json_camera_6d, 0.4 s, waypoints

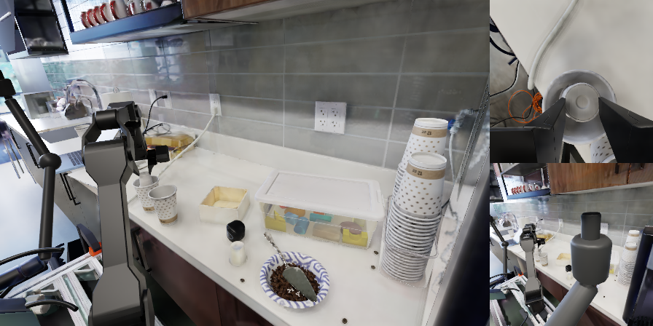R -344 33 848, -6 71 70, 96 -16 24, 29. Camera 493, -6 -92 -40
{"arm": {"position": [-0.344, 0.033, 0.848], "rotation": [-0.281, -0.690, 0.668, 0.958, -0.155, 0.243], "gripper": 0.029}}

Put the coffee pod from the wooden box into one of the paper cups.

{"arm": {"position": [-0.344, 0.070, 0.869], "rotation": [-0.286, -0.634, 0.719, 0.957, -0.156, 0.243], "gripper": 0.026}}
